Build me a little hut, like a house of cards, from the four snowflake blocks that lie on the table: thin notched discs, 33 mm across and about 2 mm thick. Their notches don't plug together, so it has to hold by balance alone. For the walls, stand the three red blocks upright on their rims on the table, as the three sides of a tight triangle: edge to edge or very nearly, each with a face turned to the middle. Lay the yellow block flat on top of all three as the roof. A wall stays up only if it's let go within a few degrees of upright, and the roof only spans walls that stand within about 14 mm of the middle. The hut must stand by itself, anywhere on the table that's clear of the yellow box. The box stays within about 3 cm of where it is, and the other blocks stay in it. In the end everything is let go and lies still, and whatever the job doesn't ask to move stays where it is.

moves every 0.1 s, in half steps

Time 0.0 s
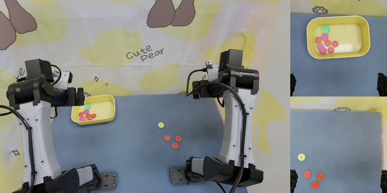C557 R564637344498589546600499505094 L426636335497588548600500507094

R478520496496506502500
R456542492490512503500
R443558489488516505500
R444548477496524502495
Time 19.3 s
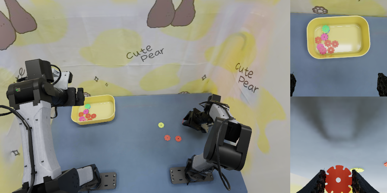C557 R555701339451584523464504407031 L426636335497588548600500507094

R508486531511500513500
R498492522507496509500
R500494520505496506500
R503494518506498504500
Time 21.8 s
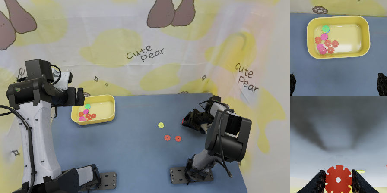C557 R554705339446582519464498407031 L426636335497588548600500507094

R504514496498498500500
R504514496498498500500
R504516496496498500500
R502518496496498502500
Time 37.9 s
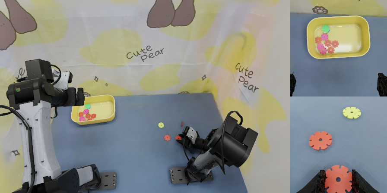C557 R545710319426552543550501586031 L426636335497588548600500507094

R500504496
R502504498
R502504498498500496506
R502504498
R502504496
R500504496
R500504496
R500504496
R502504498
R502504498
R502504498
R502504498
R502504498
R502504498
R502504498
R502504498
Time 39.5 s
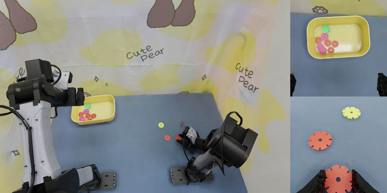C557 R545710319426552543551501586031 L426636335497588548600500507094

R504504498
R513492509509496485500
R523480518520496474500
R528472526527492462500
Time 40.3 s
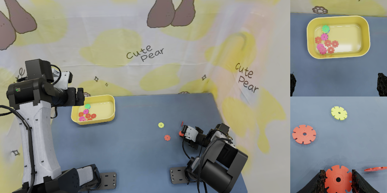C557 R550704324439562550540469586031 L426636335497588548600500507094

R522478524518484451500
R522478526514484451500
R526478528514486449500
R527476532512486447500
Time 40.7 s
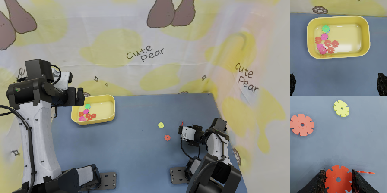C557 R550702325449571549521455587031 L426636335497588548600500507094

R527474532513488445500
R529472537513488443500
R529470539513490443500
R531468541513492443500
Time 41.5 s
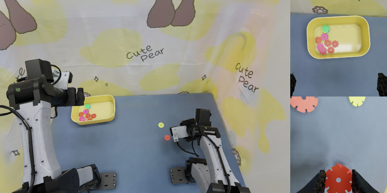C557 R550698330479586546477450584031 L426636335497588548600500507094

R525452562521500440500
R519452564521500440500
R515454563521502440500
R511456565523502440500
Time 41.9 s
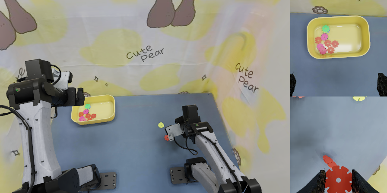C557 R548696334498588548456457579031 L426636335497588548600500507094

R507454565525502440500
R501456564527502442500
R495456564529500444500
R499458556525504460500
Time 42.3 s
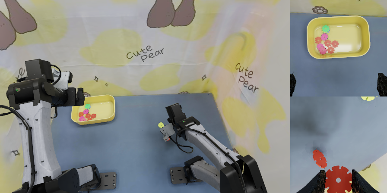C557 R545696338518585550439469573031 L426636335497588548600500507094

R508466545520508474500
R513472539517510483500
R509476535515510489500
R505480533513508491500
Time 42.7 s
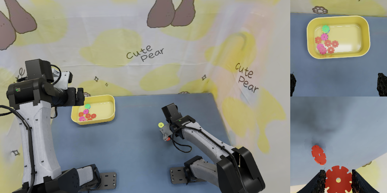C557 R547697339525583550438474574031 L426636335497588548600500507094

R503482532511506493500
R502484528509506493500
R500484524508504495500
R500484520508504495500
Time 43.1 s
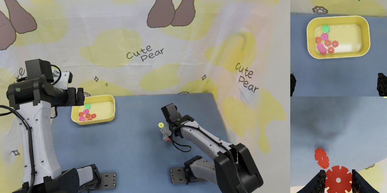C557 R547699338526583548438476575031 L426636335497588548600500507094

R500482520508504497500
R500482520508504497500
R500482520508504495500
R500482520508502495500
R500482520508502495500
R500482520508502495500
R500482520508502495500
R500482520508502495500
R500480520508502497500
R499482518508502497500
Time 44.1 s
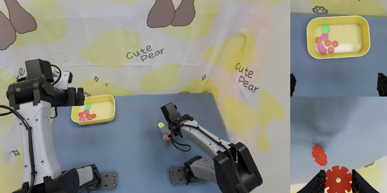C557 R547698340528582549438476575031 L426636335497588548600500507094

R499488512506502498500
R499494508
R499494508
R499494508
R499494508
R499494508
R499494508
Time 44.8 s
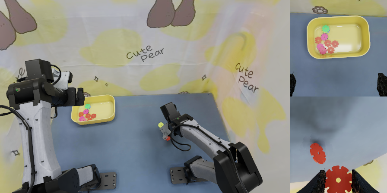C557 R547697340529582550438476575031 L426636335497588548600500507094

R499494508
R500494506
R500496504
hold
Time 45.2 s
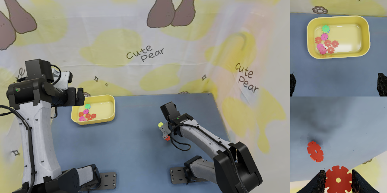C557 R547697341529581551438475575031 L426636335497588548600500507094

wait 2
R498518496492500497500
R499532492487500493500
R497540490481500490500
R497526492487500493500
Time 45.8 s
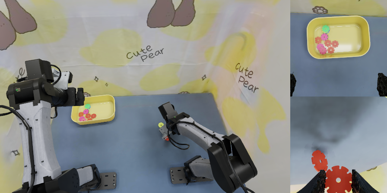C557 R547701340532583545438482576031 L426636335497588548600500507094

R501518492490500495500
R505518488490500495500
R507522487489500493500
R507524485489500493500
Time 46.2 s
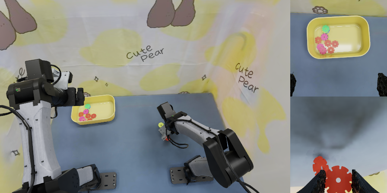C557 R547704339533584542438486577031 L426636335497588548600500507094

R507522487489500493500
R505522486488498495500
R505522486488498495500
R505514488492498495500
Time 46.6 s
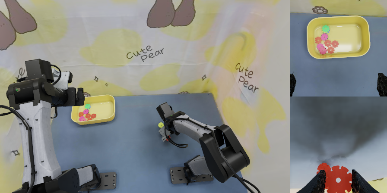C557 R548706339535585539438491578031 L426636335497588548600500507094

R503510488492498497500
R503508490494498498500
R503508490494498498500
R503508490494498498500
R503506490494498498500
R503506490494498498500
R503506490494498498500
R503506490
R503506490
R503504492
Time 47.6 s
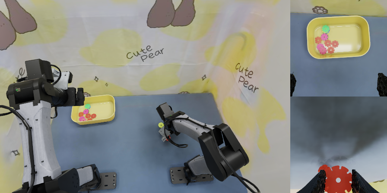C557 R548707338536585538437492578031 L426636335497588548600500507094

R501504492
R501504492
R503504492
R502504494
R502504494
R502504494
R502504494
R502504494
R502502494
R502502494
R503508492496500498500
R505512490494500498500
R505510490494500498500
R503506492
R503504492
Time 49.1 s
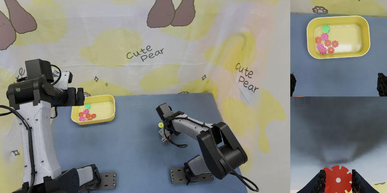C557 R548708338536586537437494578031 L426636335497588548600500507094

R503504492
R503504492
R503504492
R503504492
R502504494
R502504494
R503504492
R503504492
R502504494
R502504494
R502504494
R502504494
R502504494
R502504494
R502504494
R502502494
R502502494
R502502494
R502502494
R502502494
R502502494
R502502494
R502502496
hold
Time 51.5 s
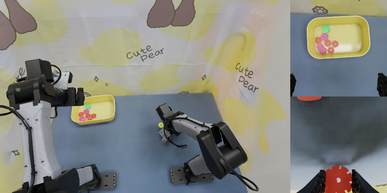C557 R548708337537586536437495578031 L426636335497588548600500507094

hold
hold
hold
R498500500500500500535
R498500500500500500535
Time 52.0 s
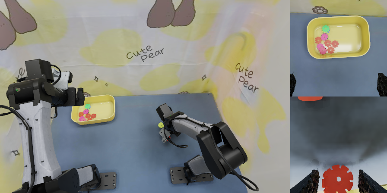C557 R548708337537586536437495578055 L426636335497588548600500507094

R498500500500500500520
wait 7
R495478508510500505500
R489458513519500512500
R484438519527500516500
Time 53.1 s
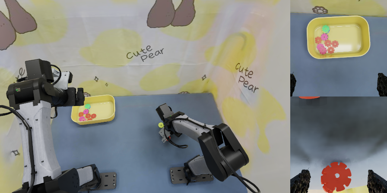C557 R547706338535585539437491577066 L426636335497588548600500507094

R482426523533500519500
R485442513526506528500
R487458507519510538500
R488476499512512549500
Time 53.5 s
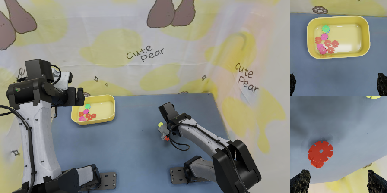C557 R545697340525583549440474576066 L426636335497588548600500507094

R491490493508512555500
R483496491503512558500
R474496494503510560500
R468494495503508562495
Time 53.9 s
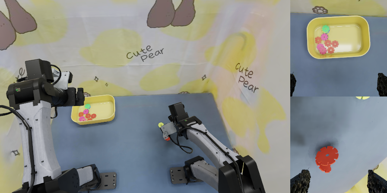C557 R546698337510588547453463580065 L426636335497588548600500507094

R466494495503506564495
R462492497505506567495
R458490501505506567500
R454486502505504567500
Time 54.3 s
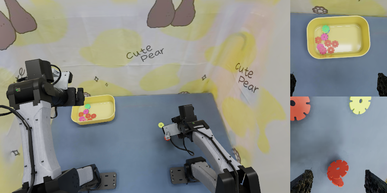C557 R545701333489590542470457585060 L426636335497588548600500507094

R453482508507504567500
R455480508507506567494
R455478508509506567494
R455476508507506565500
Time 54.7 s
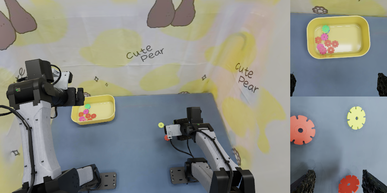C557 R541703330468587538487456589054 L426636335497588548600500507094

R457474509507506565500
R459474509505506565500
R463478507501508564500
R466482503497508562500
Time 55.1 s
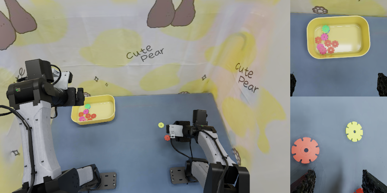C557 R538704327449578536505461592054 L426636335497588548600500507094

R468480503497508562500
R470480502495510560500
R472480502495510560500
R474482500493512558500
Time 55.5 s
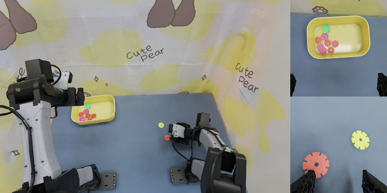C557 R535706325434568532520474595054 L426636335497588548600500507094

R476484500492512553500
R482480505499510542500
R485480509501506532500
R489482509502504524500
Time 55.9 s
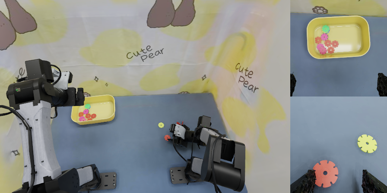C557 R533707323426560530527486595054 L426636335497588548600500507094

R491490507500504520500
R493488509503504516500
R493490509503504516500
R493492507501504516500
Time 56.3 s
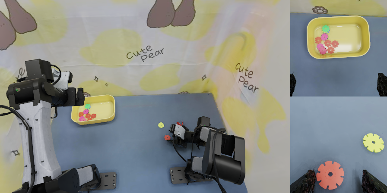C557 R532708321424559527528491596054 L426636335497588548600500507094

R493490507503504514500
R495484512505504512500
R497482514509504513500
R497482514509504513500
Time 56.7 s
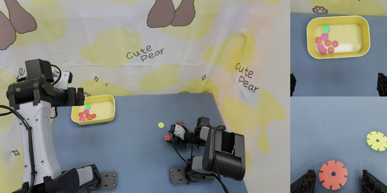C557 R532709321423559526528494596054 L426636335497588548600500507094

R497482514509504513500
R497480516509504511500
R497480516511504511500
R497480516511504511500
R497480516511504511500
R497480514509504511500
R497480514509504511500
R497480514509504511500
R497480514509504511500
R497480514511504511500
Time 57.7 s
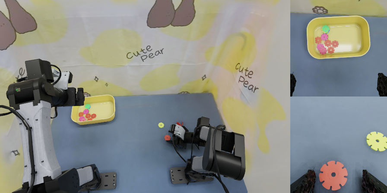C557 R532709321423558526528494596054 L426636335497588548600500507094

R497482514509502511500
R497486512509502509500
R497488510507502507500
R499490508506502504500
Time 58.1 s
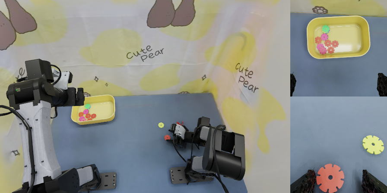C557 R532708322422556528529493595054 L426636335497588548600500507094

R500492506506500504500
R500492506506500504500
R500492506506500504500
R500492506506500504500
R500492506506500504500
R498492506
R498492506
R500492506
R500492506
R498492506
R498496504504500504500
R498498502502500504500
R496498502
R498498502
R498498504
R498498502
R498498504
R498496504
R498496504
R498496504
R498496504
R498496504
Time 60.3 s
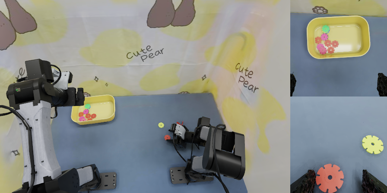C557 R532708322421555528530494595054 L426636335497588548600500507094

R498496504
R498498502
hold
hold
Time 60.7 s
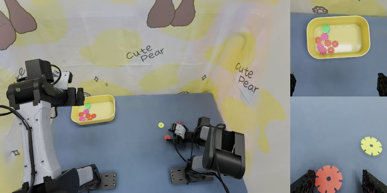C557 R532708322421554529530493595054 L426636335497588548600500507094

hold
hold
R498504496496500502500
R497510492492500503500
R497512490490500503500
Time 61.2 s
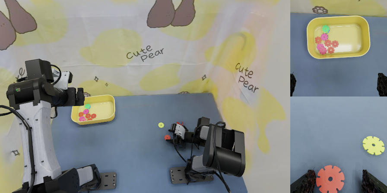C557 R531708322420554527530496595054 L426636335497588548600500507094

R497512490490500503500
R497512490490500503500
R497510490492500503500
R498506494
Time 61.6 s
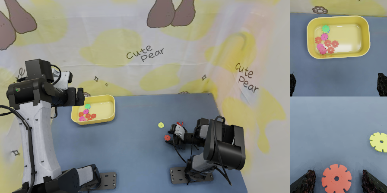C557 R531710320419553525530501595054 L426636335497588548600500507094

R500502496
R500502496
R500504496
R500504496
R500504496
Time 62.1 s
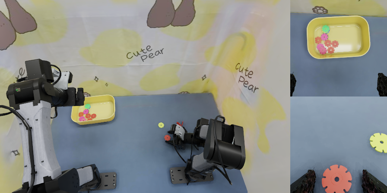C557 R530710320419553525530501595054 L426636335497588548600500507094

R500502496
R502502496
R502502498
R500502496
R502502496
R502502496
R500502496
R502502496
R502502496
R500504496498500498488
R500504496498500498488
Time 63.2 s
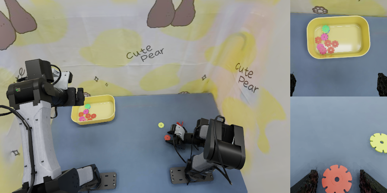C557 R530710320418552525530501595045 L426636335497588548600500507094

R502504498498500498479
R502504498498500498485
R502504498498500498492
R502504498
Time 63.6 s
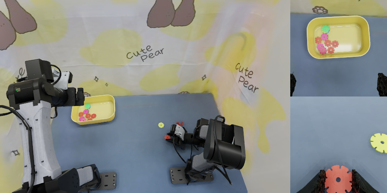C557 R530710320418552525530501595031 L426636335497588548600500507094

R502504498
R502504498
R502504498498500498506
R502504498
R502504498
R502504498
R502504498
R502504498
R502504498
R502504498
R502504498
R502504498
R502504498
R502504498
R502504498
R510482521511502489500
R519458542524502480500
R529446563510510473500
R530436573494514475500
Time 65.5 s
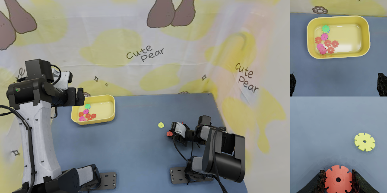C557 R534706326425559531532491594031 L426636335497588548600500507094

R525446562471520482500
R516458544459524485500
R510470525453526486500
R508476519451528488500
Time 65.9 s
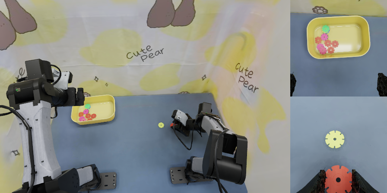C557 R538701334436572528542502591031 L426636335497588548600500507094

R510478519451528488500
R510478519451530486500
R509476517453530484500
R507476515455530482500
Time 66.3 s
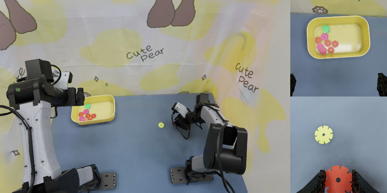C557 R541699338446582518554518582031 L426636335497588548600500507094

R509478513457532482500
R509480511457532480500
R509480511460532479500
R507478511460532477500
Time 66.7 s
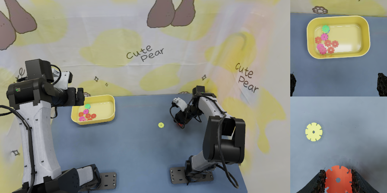C557 R544698341458590507568526568031 L426636335497588548600500507094

R509478509462532475500
R509480507462532473500
R510480505464532469500
R510480503465532467500
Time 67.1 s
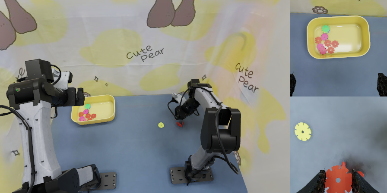C557 R546697343472596495581527553031 L426636335497588548600500507094

R510480503467530465500
R512480503469532465500
R512482501469530461500
R514482501471530459500
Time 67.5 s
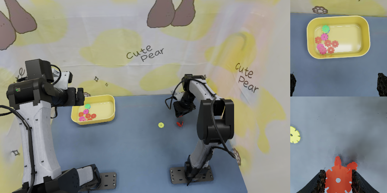C557 R548696346487598483591519537031 L426636335497588548600500507094

R512482501473528458500
R514482499474528456500
R514484499476526454500
R514486499476524452500
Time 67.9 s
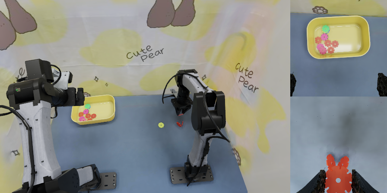C557 R550697348504596472597503524031 L426636335497588548600500507094

R511494491479516462500
R507498485482510474500
R503496482485506485500
R501494486489504491500
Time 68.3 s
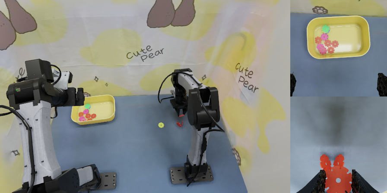C557 R552699347513592464598494519031 L426636335497588548600500507094

R497496490491502493500
R493496491494502498500
R489498493496502500500
R485500493496502504500
